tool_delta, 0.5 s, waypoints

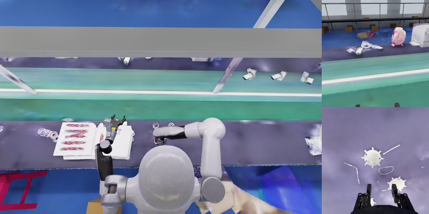R 19 1183 254, 1 100 0, -98 1 21, 41. L -299 996 411, 12 28 95, 99 0 -13, 69. Camera 1224, 2 89 45, 100 -2 0

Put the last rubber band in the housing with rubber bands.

R523510503500499491501
